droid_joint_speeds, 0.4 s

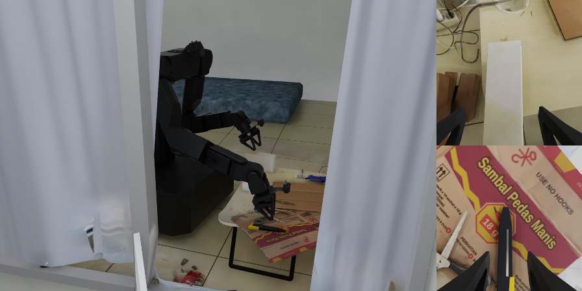R joints -46 26 21 -35 -30 21 56, 718 -384 71, 37 8 -92, 19 -98 0, 37. L joints -10 -1 -8 117 -2 7 -70, 454 166 112, 60 -2 -80, -1 -100 1, 71. Torso joints 300. Base. Camera 1119 -1675 827, -40 85 -34, 90 43 0

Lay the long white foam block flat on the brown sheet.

[0.00, 0.00, 0.00, 0.00, 0.00, 0.00, 0.00, 0.62, 0.06, 0.00, 0.00, -0.39, 0.03, -0.01, 0.26, 0.29, 0.000, 0.000, 0.000, 0.000]
